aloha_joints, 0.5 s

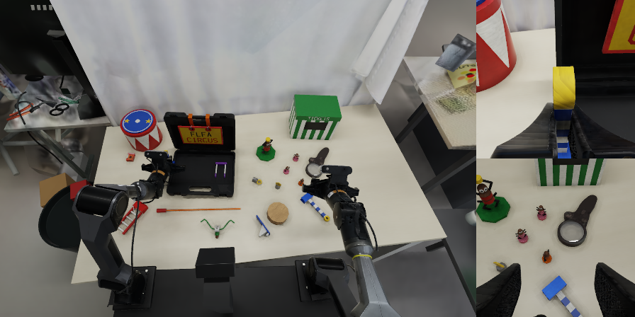R joints -11 49 -31 0 29 1, 255 -332 221, 74 -9 -66, -12 -99 0, 59. L joints -13 109 -41 -14 -35 7, 449 223 98, 87 -5 -50, -6 -100 0, 10. Camera -112 -33 950, 54 -3 -84, -5 -100 0
[-0.222, 1.909, -0.724, -0.252, -0.612, 0.122, 0.10, -0.197, 0.851, -0.537, -0.005, 0.499, 0.014, 0.60]

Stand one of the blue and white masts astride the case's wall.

[-0.226, 1.943, -0.717, -0.254, -0.634, 0.123, 0.00, -0.197, 0.851, -0.537, -0.005, 0.499, 0.014, 0.61]
